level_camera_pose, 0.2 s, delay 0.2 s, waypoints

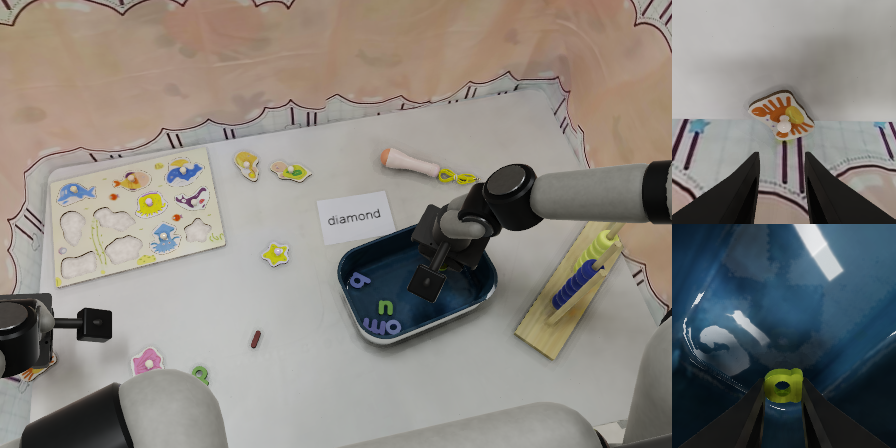R 170 830 373, 1 100 0, -87 1 49, 23. L -444 814 222, -34 94 -6, 19 0 -98, 28. Camera 871, 0 88 47, 100 0 0
R542707343501600500413501549023 L389704305466594494519500402028

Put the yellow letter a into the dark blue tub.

R541711343500600500412500548038 L389704306467594494518500402028
